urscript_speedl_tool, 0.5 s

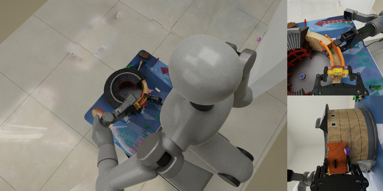R 30 1331 406, -94 -1 34, -1 100 0, 45. L -39 1312 357, 61 61 51, 65 -2 -76, 50. Camera 1431, 0 95 30, 100 0 0

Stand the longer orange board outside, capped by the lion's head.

speedl(in_tool([0.000, 0.000, 0.000, 0.00, 0.00, 0.00]), a=5) # right
rq_move(255) # right
speedl(in_tool([0.008, 0.002, 0.005, 0.00, 0.00, 0.00]), a=5) # left
rq_move(226) # left
